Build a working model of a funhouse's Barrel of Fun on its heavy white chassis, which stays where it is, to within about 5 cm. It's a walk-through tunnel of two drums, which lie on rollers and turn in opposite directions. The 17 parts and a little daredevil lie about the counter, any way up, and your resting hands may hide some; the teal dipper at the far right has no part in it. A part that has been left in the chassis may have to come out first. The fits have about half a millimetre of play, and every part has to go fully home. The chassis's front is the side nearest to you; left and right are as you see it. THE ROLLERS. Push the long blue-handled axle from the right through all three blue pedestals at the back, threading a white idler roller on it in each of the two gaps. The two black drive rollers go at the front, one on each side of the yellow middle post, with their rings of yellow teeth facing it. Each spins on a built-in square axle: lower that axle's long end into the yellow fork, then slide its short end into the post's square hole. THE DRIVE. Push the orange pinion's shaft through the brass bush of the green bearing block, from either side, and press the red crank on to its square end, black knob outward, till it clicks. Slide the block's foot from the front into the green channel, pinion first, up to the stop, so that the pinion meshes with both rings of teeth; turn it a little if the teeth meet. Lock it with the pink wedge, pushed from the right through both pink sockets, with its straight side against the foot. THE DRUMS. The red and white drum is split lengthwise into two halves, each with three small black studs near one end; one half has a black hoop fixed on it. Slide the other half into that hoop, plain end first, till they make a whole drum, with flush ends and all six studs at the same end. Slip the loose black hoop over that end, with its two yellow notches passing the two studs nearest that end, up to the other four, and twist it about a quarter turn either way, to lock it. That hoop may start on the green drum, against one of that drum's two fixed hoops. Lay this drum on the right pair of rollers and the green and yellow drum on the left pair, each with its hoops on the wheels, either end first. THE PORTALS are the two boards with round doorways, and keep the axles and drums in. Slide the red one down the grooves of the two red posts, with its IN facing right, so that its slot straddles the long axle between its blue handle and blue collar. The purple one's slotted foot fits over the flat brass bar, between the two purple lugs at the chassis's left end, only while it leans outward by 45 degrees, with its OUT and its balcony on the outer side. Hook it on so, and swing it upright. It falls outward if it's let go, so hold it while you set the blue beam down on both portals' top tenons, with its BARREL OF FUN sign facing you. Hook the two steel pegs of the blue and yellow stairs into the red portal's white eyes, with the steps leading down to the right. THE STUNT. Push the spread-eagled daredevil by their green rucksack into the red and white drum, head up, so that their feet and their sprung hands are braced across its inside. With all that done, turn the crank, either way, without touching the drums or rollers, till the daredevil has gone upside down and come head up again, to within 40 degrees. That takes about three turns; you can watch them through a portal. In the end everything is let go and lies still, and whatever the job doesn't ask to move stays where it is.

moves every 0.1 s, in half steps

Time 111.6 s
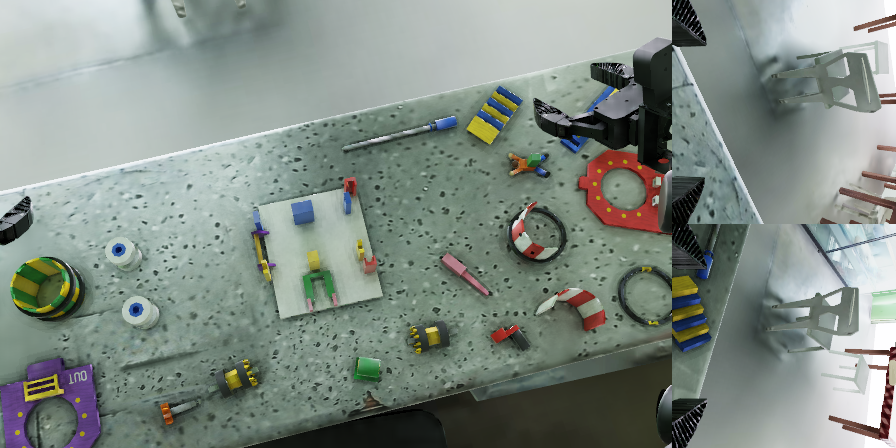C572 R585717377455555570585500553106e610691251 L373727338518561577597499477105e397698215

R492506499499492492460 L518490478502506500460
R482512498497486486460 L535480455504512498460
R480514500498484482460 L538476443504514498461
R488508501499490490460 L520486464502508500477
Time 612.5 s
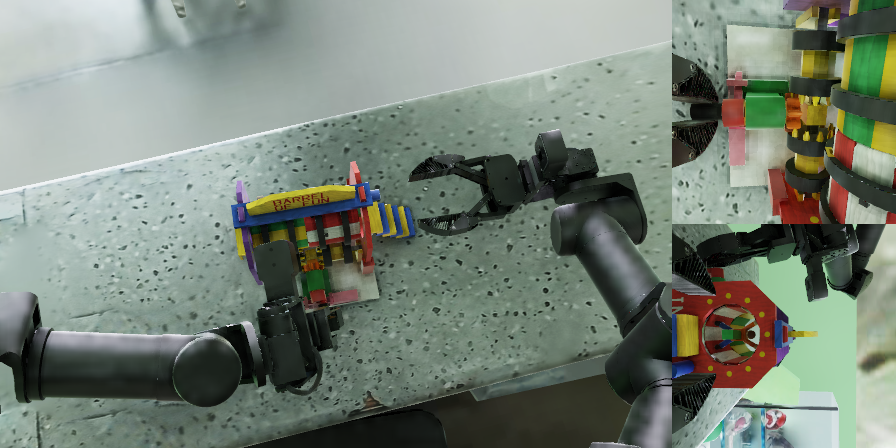C572 R529727332401502483483501599070e595690268 L497750291520593530595474517015e403668257

L498500500500500500495
L498500500500500500495
L498500500500500500505
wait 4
L506498503
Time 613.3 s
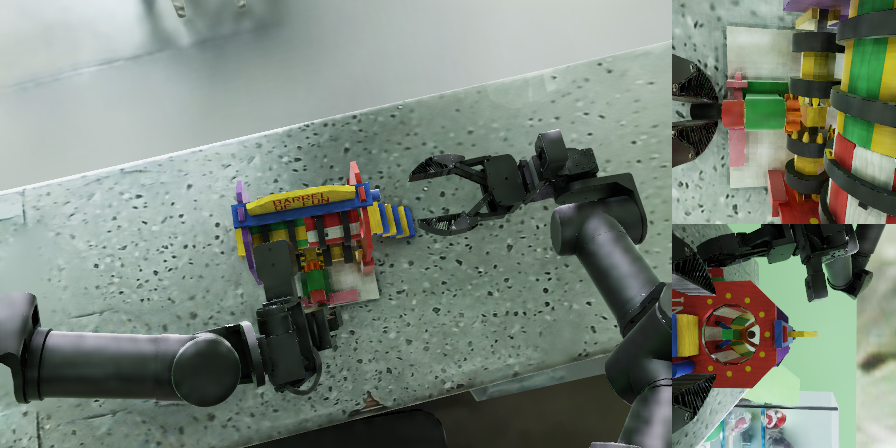C572 R529727332401502483483501599070e595690268 L497750291520593530595474517015e403668257

L512496503
L516496504
L510496503
L508494503
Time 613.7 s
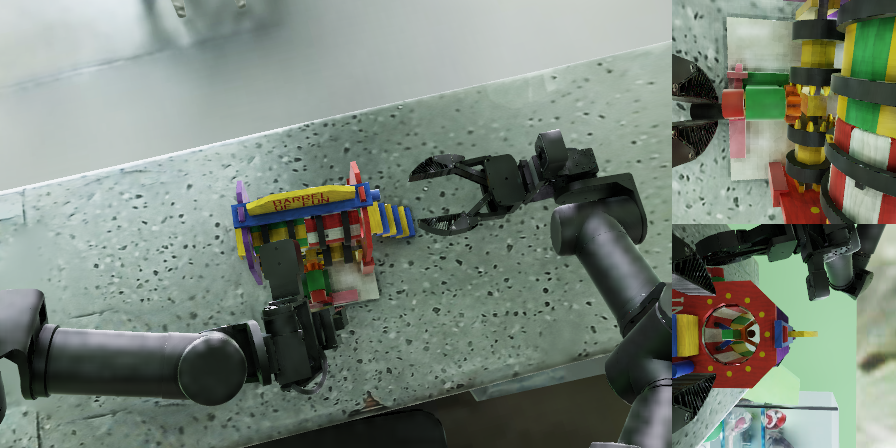C572 R529727332401502483483501599070e595690268 L499750291520593530595474517015e404668258

L510492503
L514490505
L510492505
L508490505
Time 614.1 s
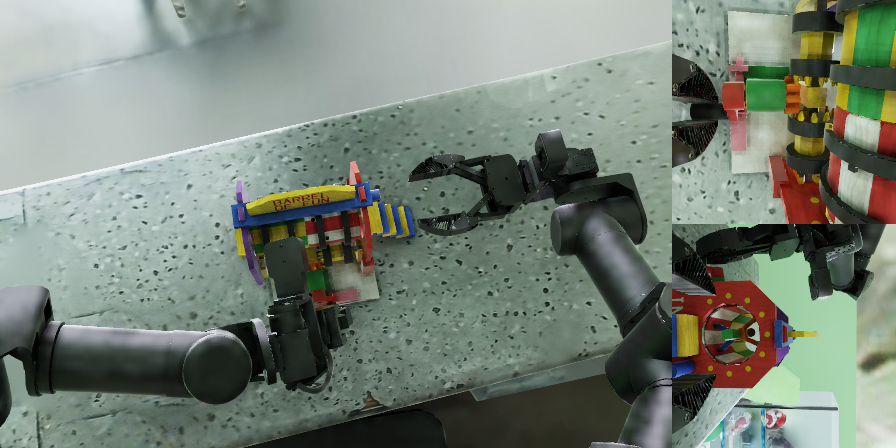C572 R529727332401502483483501599070e595690268 L500748292520593530595474517015e406668259

L508488503
L510484505
L508488503
L506486503
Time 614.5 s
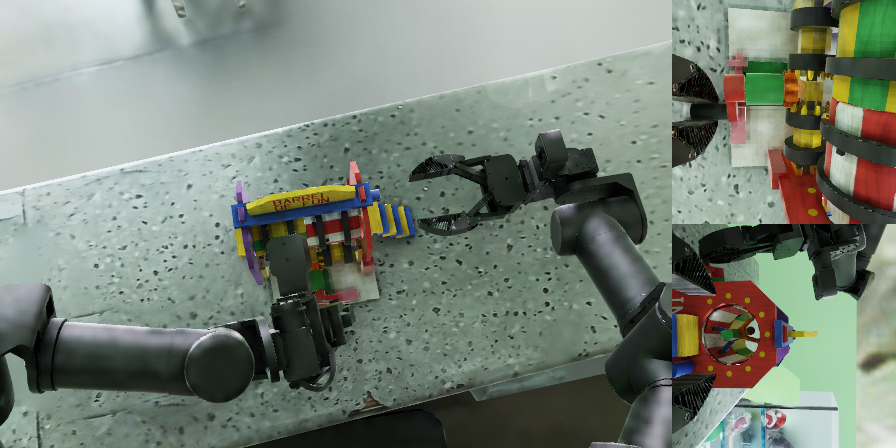C572 R529727332401502483483501599070e595690268 L501747292520593530595474517015e406668260

L506484503
L506482505
L504488504
L502488502
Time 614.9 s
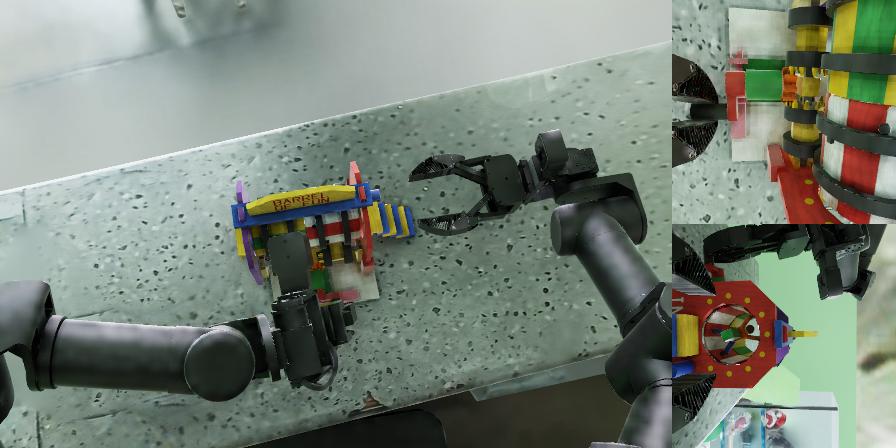C572 R529727332401502483483501599070e595690268 L502744292520593530595474517015e406667260

L500484500
L500482502
L500488504
L498488502
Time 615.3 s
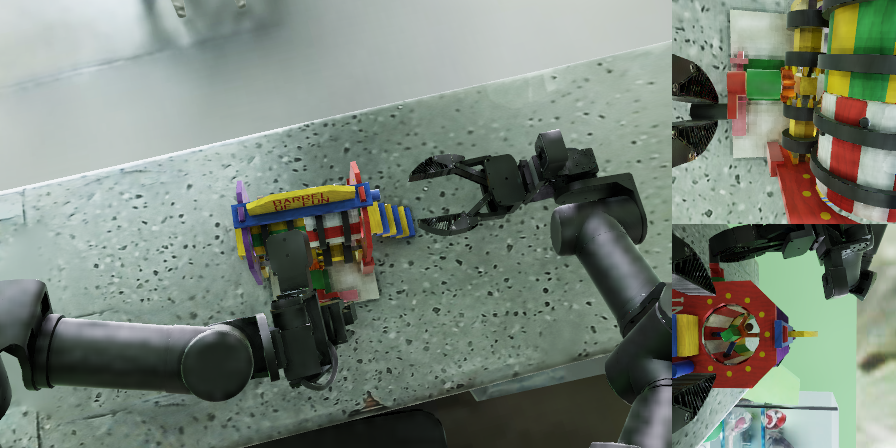C572 R529727332401502483483501599070e595690268 L502742292520593530595474517015e406666260

L494486501
L494484501
L496490502
L500494502e501488506
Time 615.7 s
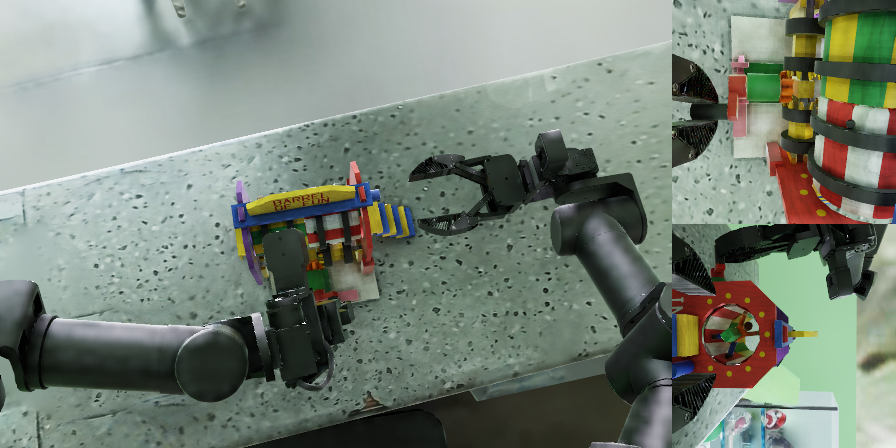C572 R529727332401502483483501599070e595690268 L501740292520593530595474517015e405665260

Le503488506
hold
hold
hold
L494492501
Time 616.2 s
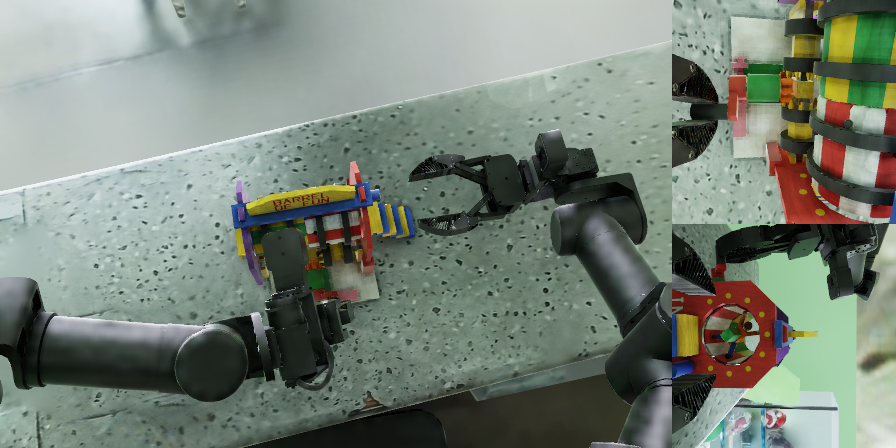C572 R529727332401502483483501599070e595690268 L500740292520593530595474517015e404663260

L488486499
L482486498
L480488498
L478494498
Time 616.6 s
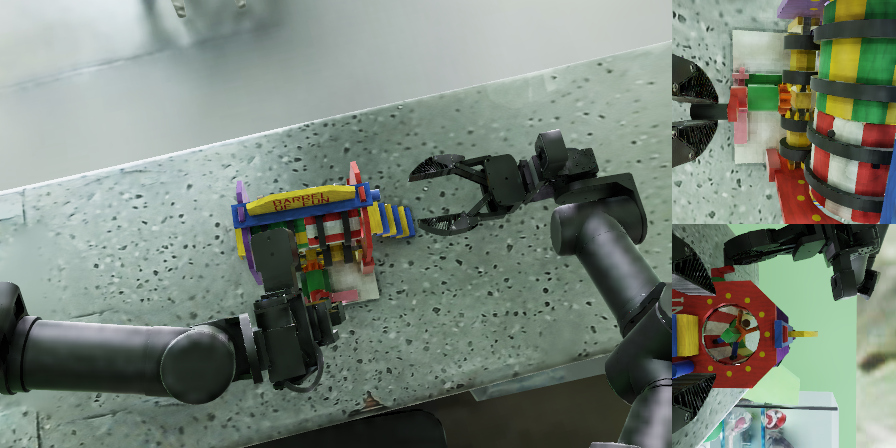C572 R529727332401502483483501599070e595690268 L497738291520593530595474517015e401661258

L476496498
L476502498
L476506498
L478510498
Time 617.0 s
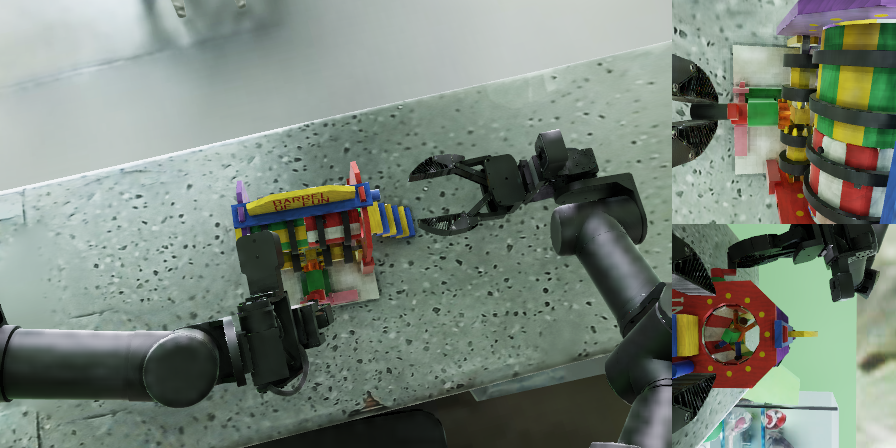C572 R529727332401502483483501599070e595690268 L493738290520593530595474517015e397661255

L478512498
L482516498
L484520498
L488522501
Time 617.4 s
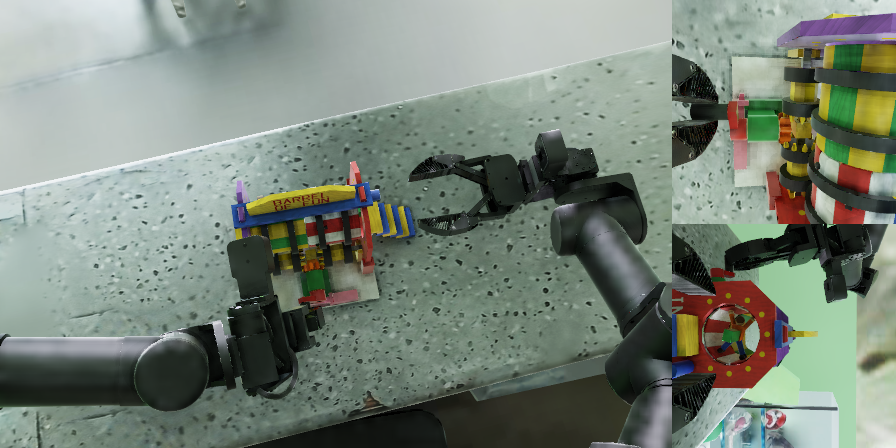C572 R529727332401502483483501599070e595690268 L490741290520593530595474516015e395661253

L490524501
L496526502
L500526502
L504524502
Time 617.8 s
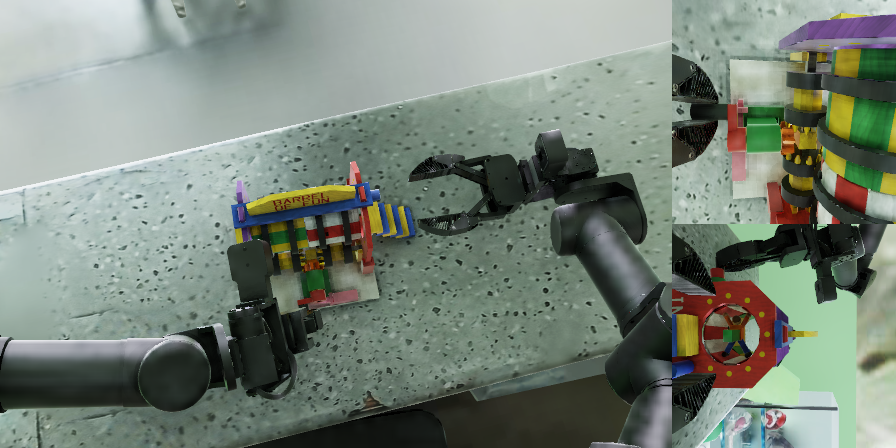C572 R529727332401502483483501599070e595690268 L489746290520593530595474517015e396663253

L508522503
L512520503
L514518503
L518514504
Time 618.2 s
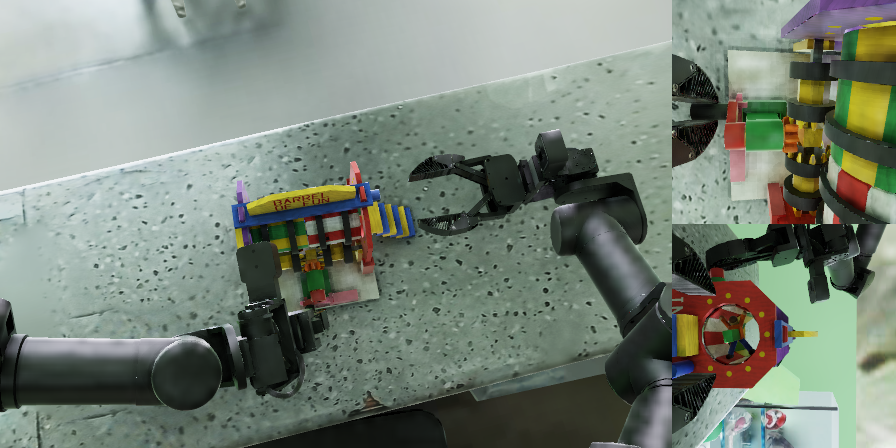C572 R529727332401502483483501599070e595690268 L492749290520593530595474517015e399665255

L520512504
L522508504
L522504504
L522500504
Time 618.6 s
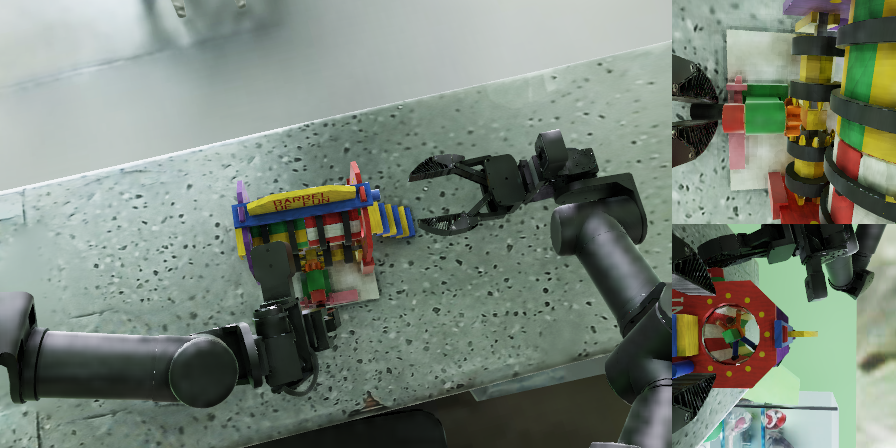C572 R529727332401502483483501599070e595690268 L496750291520593531595474517015e403667257

L520496504
L520492504
L520490504
L518486504
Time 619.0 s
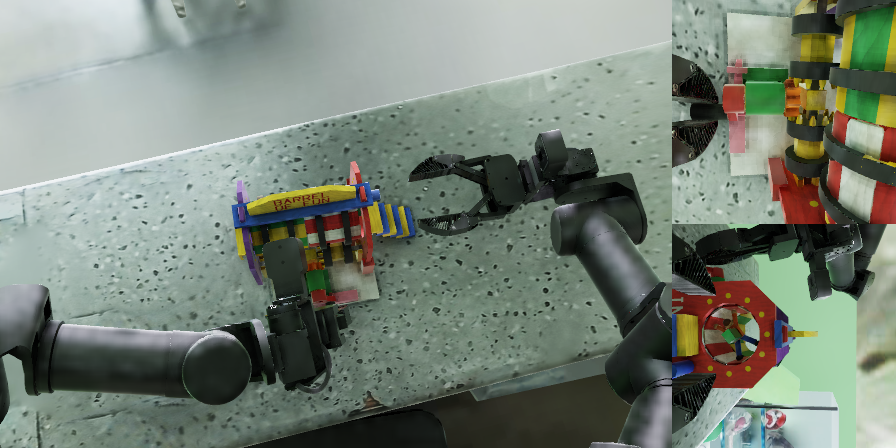C572 R529727332401502483483501599070e595690268 L500749292520593530595474517015e406667260

L514482503
L512478503e506504503
L510476503e504502502
L506476503
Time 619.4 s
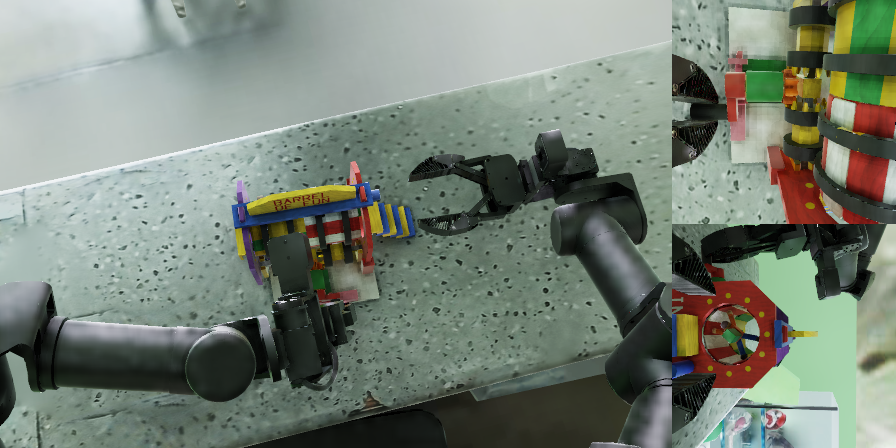C572 R529727332401502483483501599070e595690268 L502745292520593530595474517015e406667260

L502474500
L496474500
L492476501
L488478501
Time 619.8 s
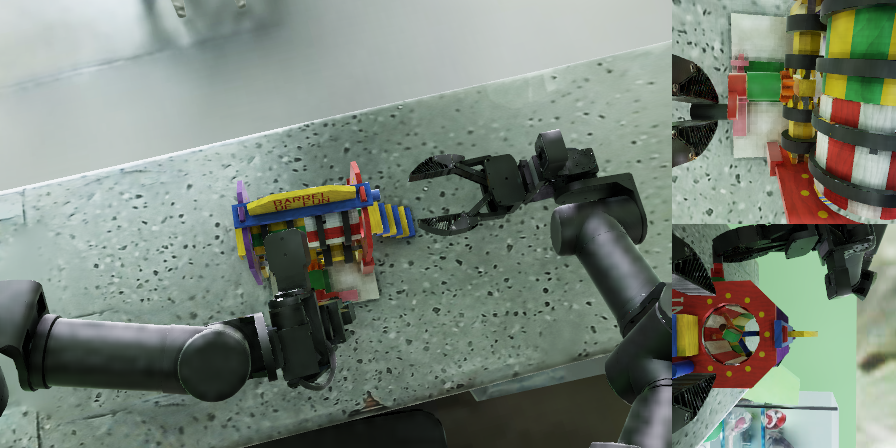C572 R529727332401502483483501599070e595690268 L501740292520593530595474517015e405665260

L486480499
L482484498
L480488498
L480492500
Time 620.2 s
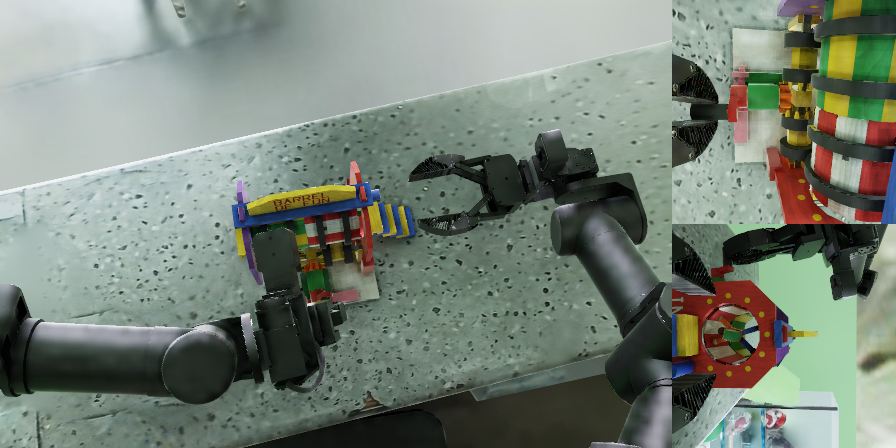C572 R529727332401502483483501599070e595690268 L497738291520593530595474517015e402663258

L482494500e486484495
L484496500e490484497
L484500500
L484502498
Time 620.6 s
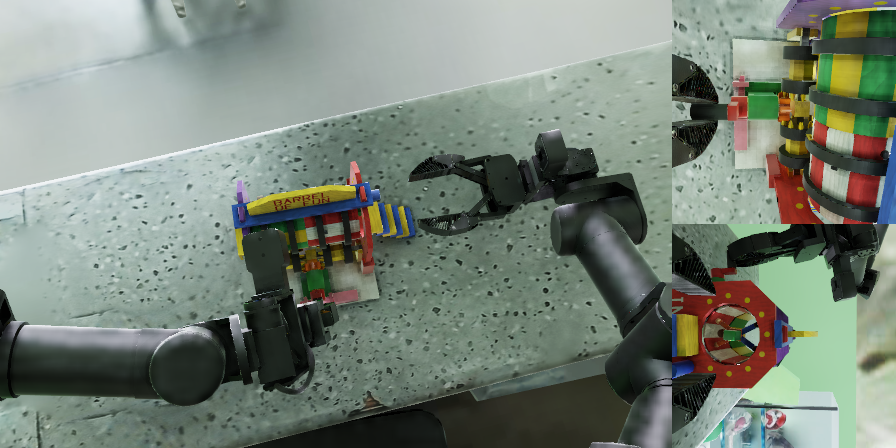C572 R529727332401502483483501599070e595690268 L495737291520593530595474517015e399661257

L484504498
L488502501
L494500501
hold
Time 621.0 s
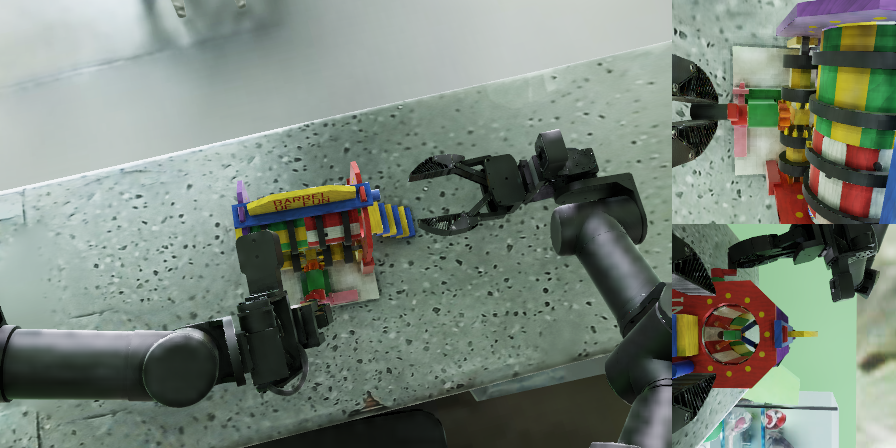C572 R529727332401502483483501599070e595690268 L493738290520593530595474517015e398661256

hold
hold
L488508501
L476516498
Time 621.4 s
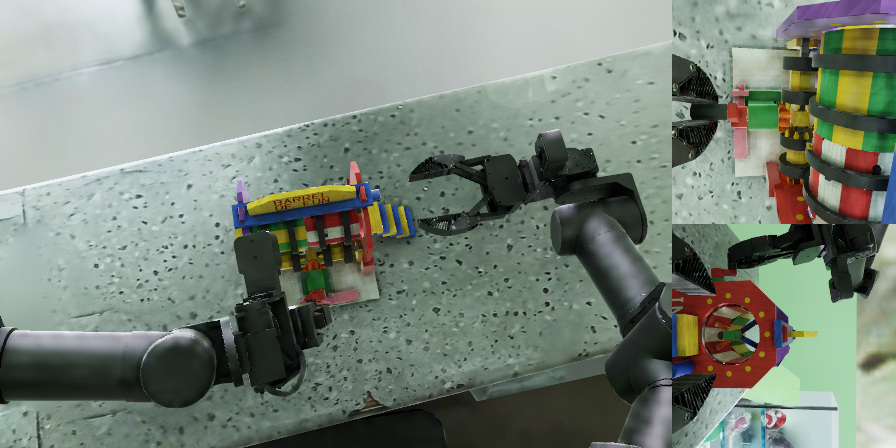C572 R529727332401502483483501599070e595690268 L492738290520593530595474516015e397661255

L476522498
L482520498
L486522499
L488526499
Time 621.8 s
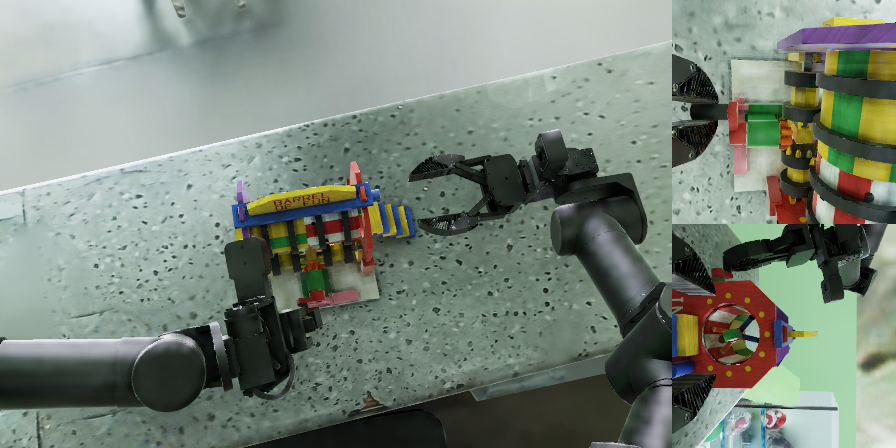C572 R529727332401502483483501599070e595690268 L489742290521593530595474516015e395661252

L494528501
L496526502
L502526502
L504526502
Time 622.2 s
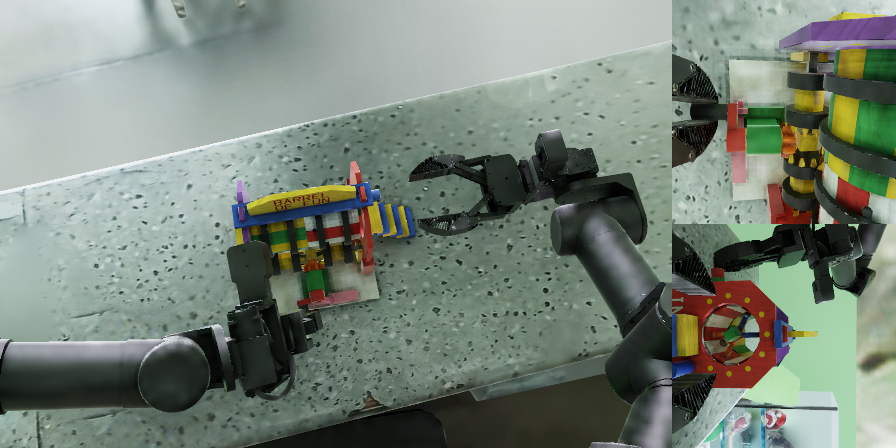C572 R529727332401502483483501599070e595690268 L489747290521593531595473516015e396664253

L508524503
L512522503
L514518503
L516516504
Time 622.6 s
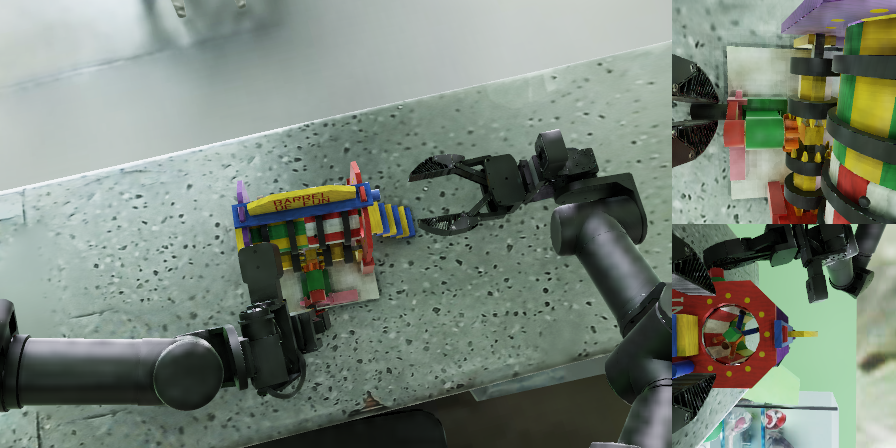C572 R529727332401502483483501599070e595690268 L493750290521593531595473516015e399666255

L518512504
L518508504
L518504504e519518508
L518500504e517518508
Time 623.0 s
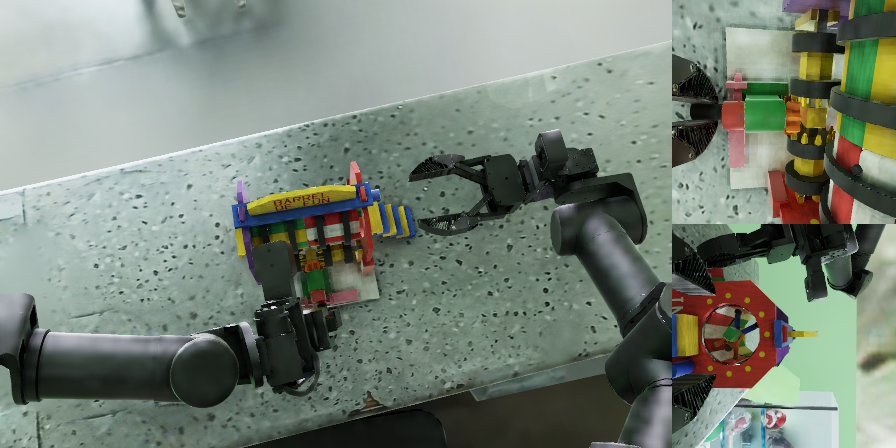C572 R529727332401502483483501599070e595690268 L497750291520593531595474516015e403668257

L520494504
L520490504
L518486504
L516482502
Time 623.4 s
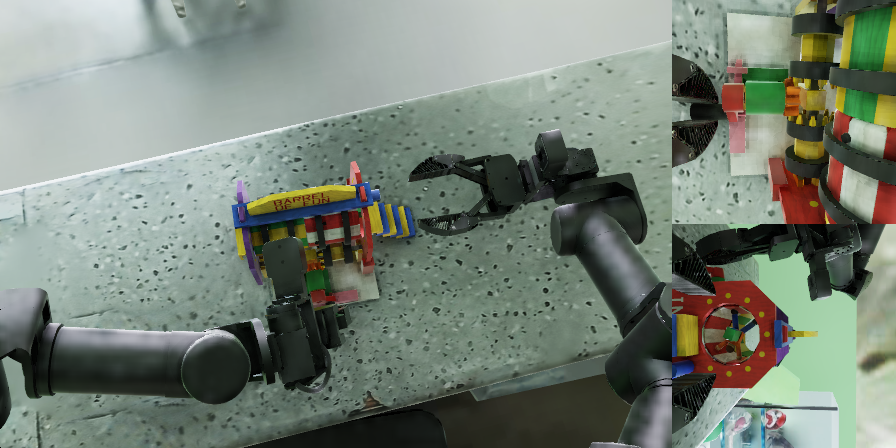C572 R529727332401502483483501599070e595690268 L500749292520593530595474517015e405669259

L512478503
L510474501
L504474500
L498476500
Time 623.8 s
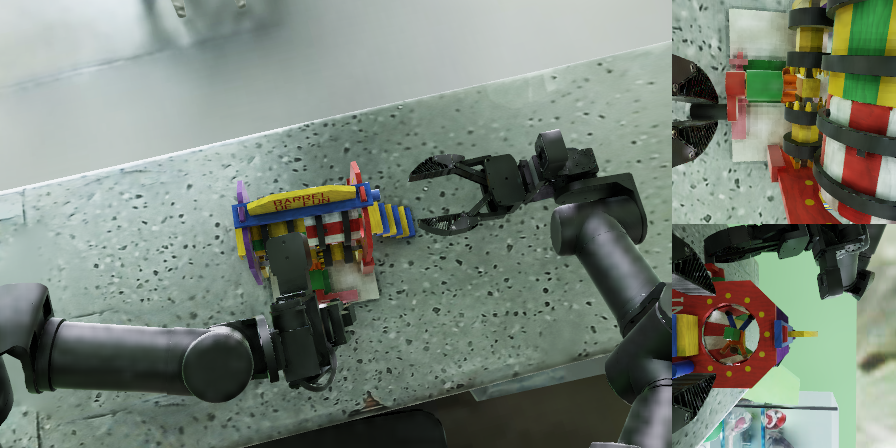C572 R529727332401502483483501599070e595690268 L501744292520593530595474517015e405667260

L492478499
L488478499
L484480498
L480484498
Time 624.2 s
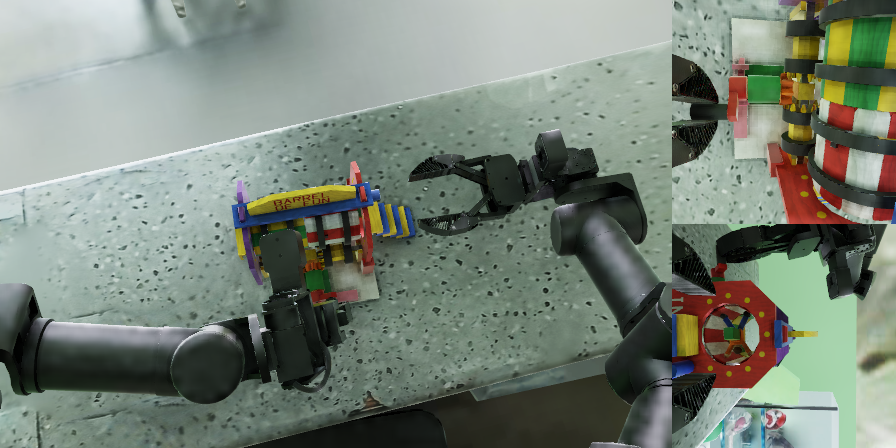C572 R529727332401502483483501599070e595690268 L500739291521593530595474516015e403665259

L476488500
L474492499
L474496499
L472500499
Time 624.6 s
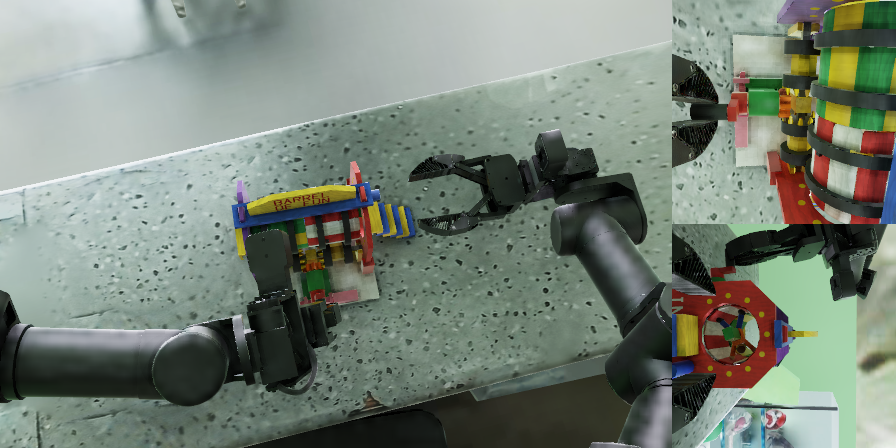C572 R529727332401502483483501599070e595690268 L495738290521593530595474516015e399663256

L472506499
L474508499
L476512500
L480514500
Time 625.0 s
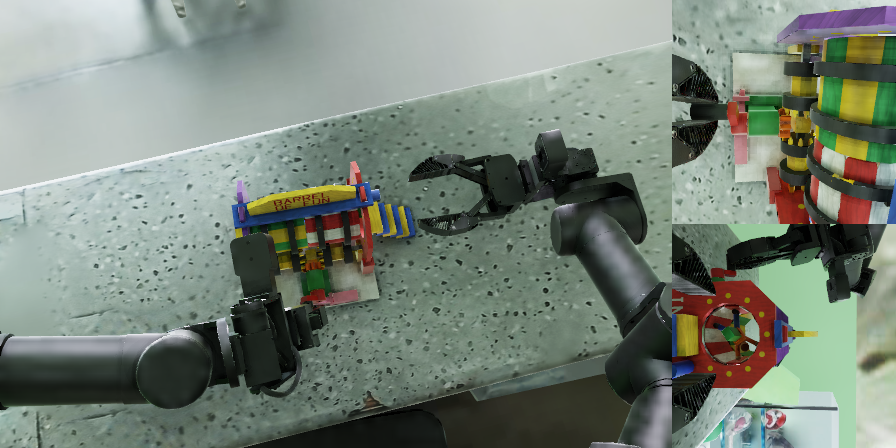C572 R529727332401502483483501599070e595690268 L491739290520593530595474517015e396663253

L484518498
L484522498
L488524499
L490526501
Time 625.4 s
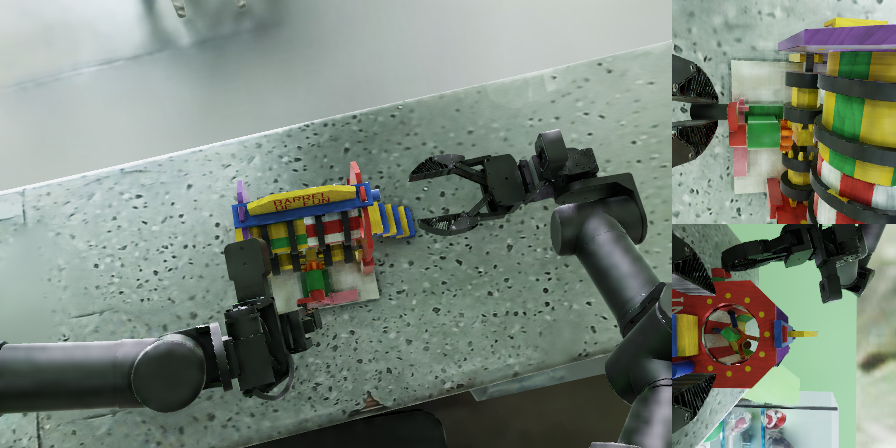C572 R529727332401502483483501599070e595690268 L489743290521593530595474516015e394664251

L496526502
L500526502
L504526502
L506526503
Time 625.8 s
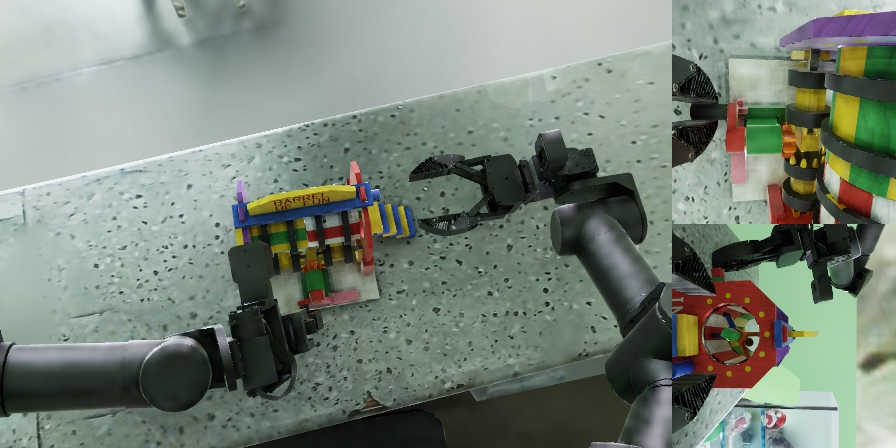C572 R529727332401502483483501599070e595690268 L490747290521593531595473516015e396666252

L510522503
L514520503
L516516504
L518514504
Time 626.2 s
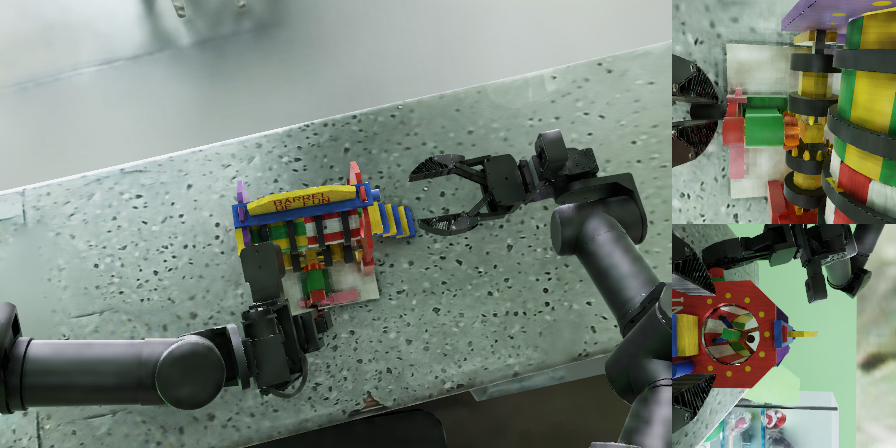C572 R529727332401502483483501599070e595690268 L493750291521593531595473516015e399668254

L518508504
L518506504
L510504501
L510502501
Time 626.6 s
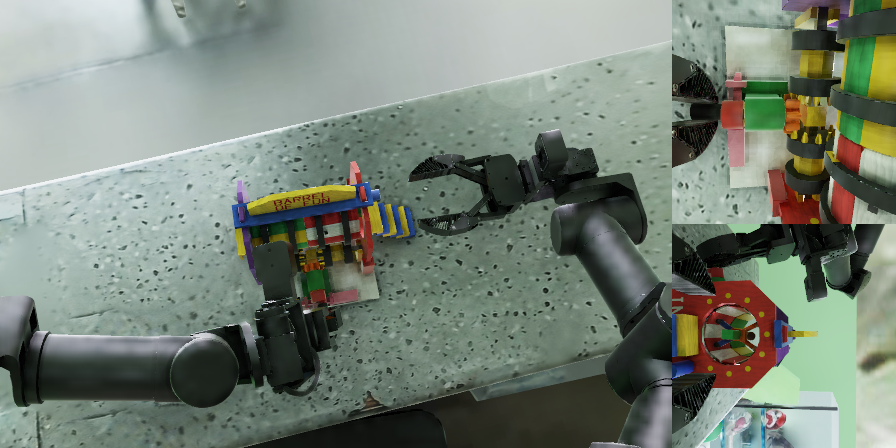C572 R529727332401502483483501599070e595690268 L497750291520593531595474516015e402669256

L512500501
L514498501
L514492501
L516488502
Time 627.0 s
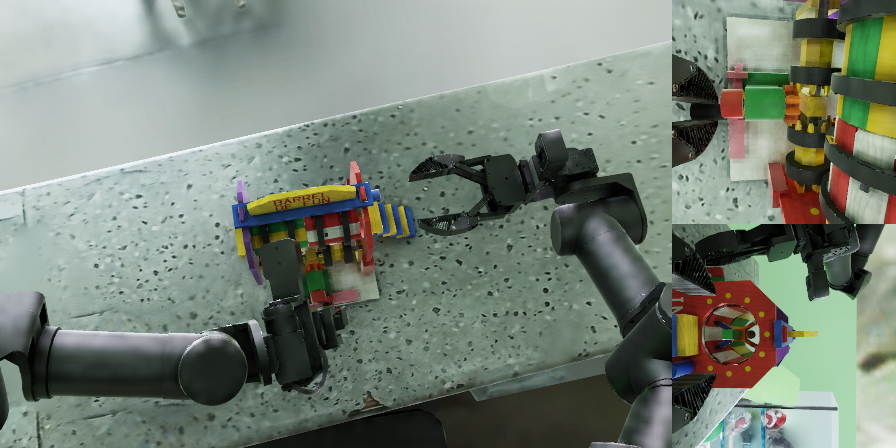C572 R529727332401502483483501599070e595690268 L499750292520593530595474517015e404670258

L512490503
L506496503
hold
hold
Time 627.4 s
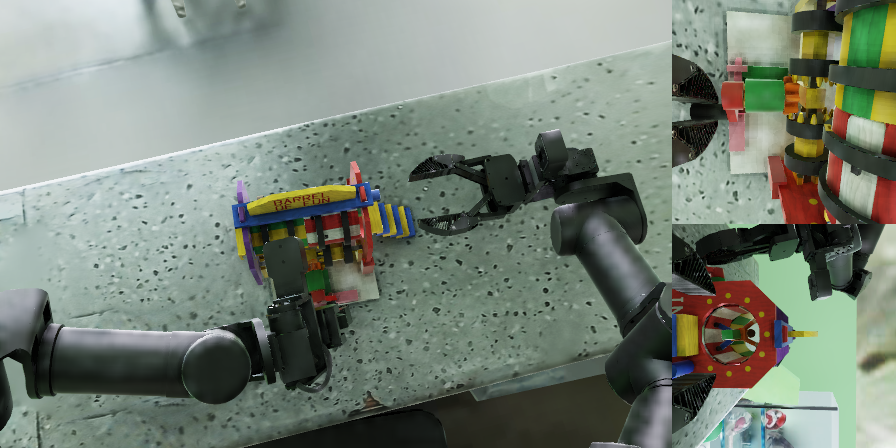C572 R529727332401502483483501599070e595690268 L500749292520593530595474517015e405669258

hold
L500500500498500500525
L500500500498500500525
L500500500500500500519
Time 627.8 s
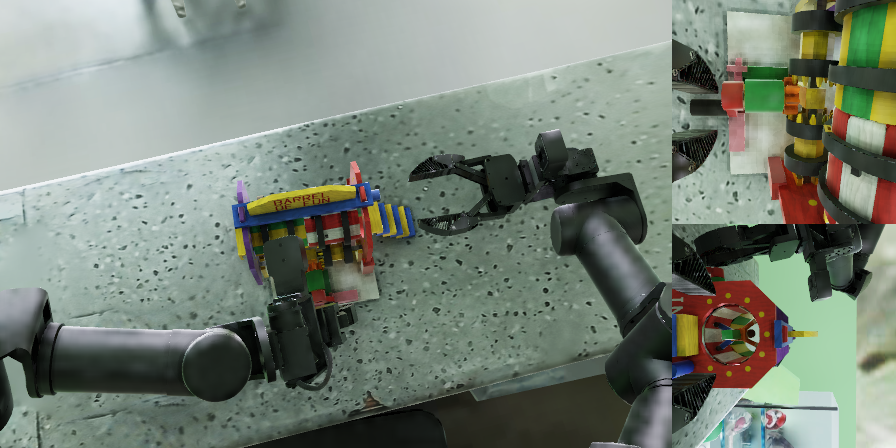C572 R529727332401502483483501599070e595690268 L500749292520593530595474517035e405669259

L500500500500500500507
hold
hold
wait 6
L491458485
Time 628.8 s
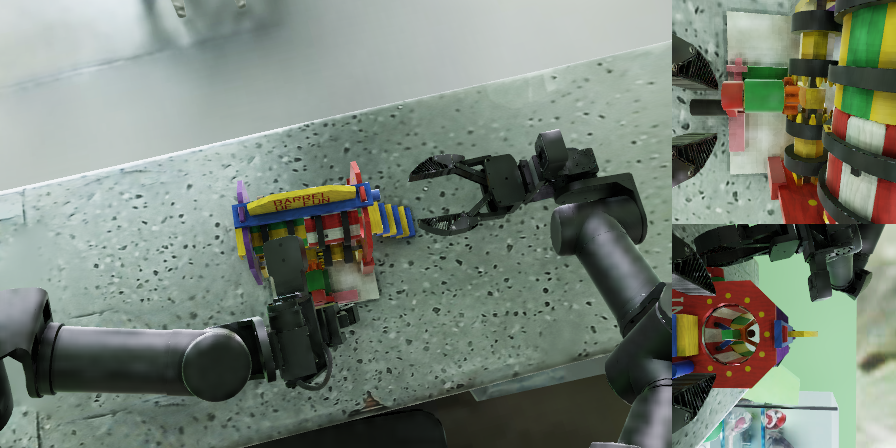C572 R529727332401502483483501599070e595690268 L499748291519594529595475517038e404668258

L483416472
L483394472
L481394472
L489436485
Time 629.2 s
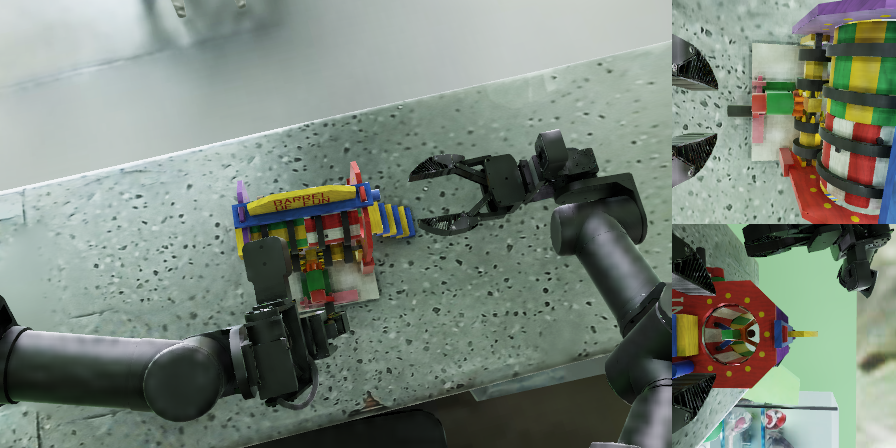C572 R529727332401502483483501599070e595690268 L496729285520594529595475517038e399662256

L498476498
hold
hold
hold
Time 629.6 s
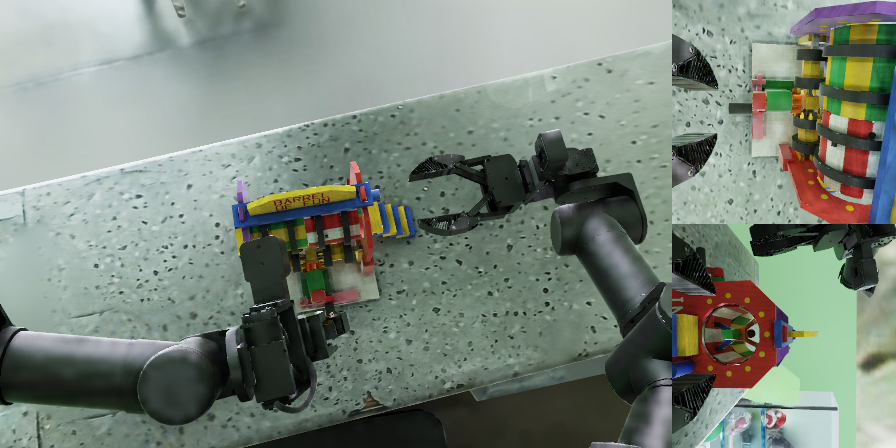C572 R529727332401502483483501599070e595690268 L496728285520593529595474517038e398661256

hold
hold
hold
hold
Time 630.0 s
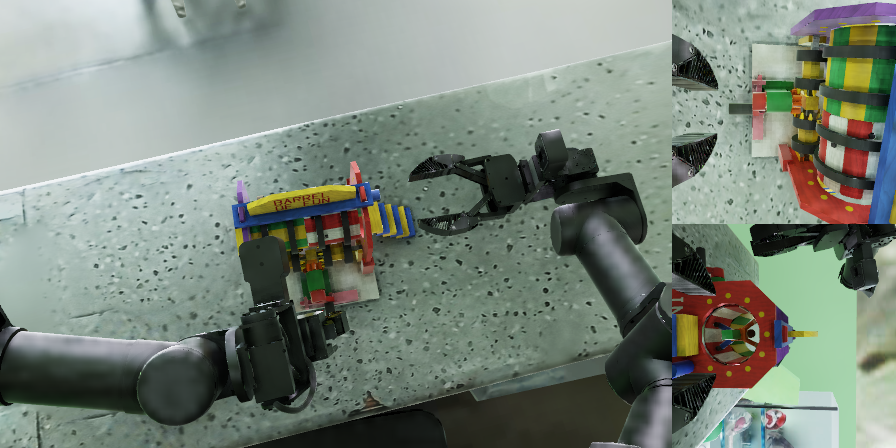C572 R529727332401502483483501599070e595690268 L496728285520593530595474517038e398661256

hold
hold
hold
hold
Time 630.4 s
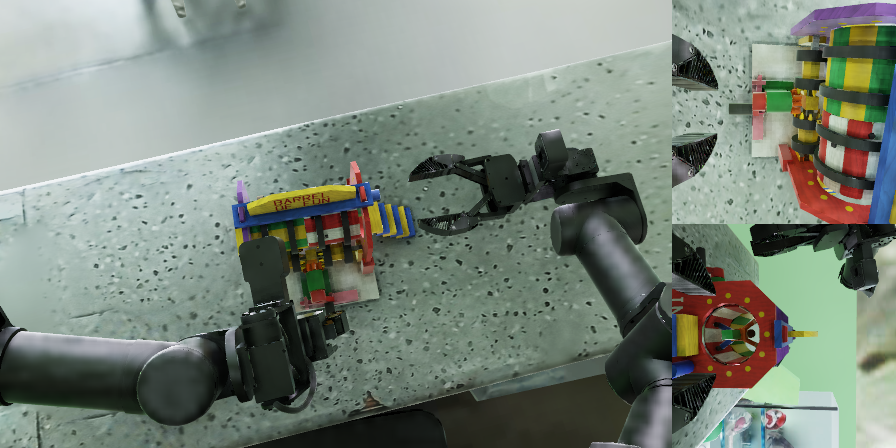C572 R529727332401502483483501599070e595690268 L496728285520593530595474517038e398661256

hold
hold
hold
